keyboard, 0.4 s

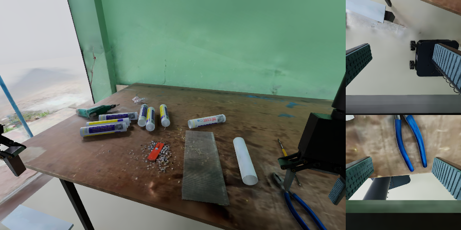R 336 350 242, -3 99 -11, 92 -1 -38, 84. L -433 303 270, 2 100 1, 100 -2 0, 84. Base. Head 0 26. Camera 443, 0 46 89, 100 1 0

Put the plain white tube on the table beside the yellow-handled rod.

B 20 -5 1.6
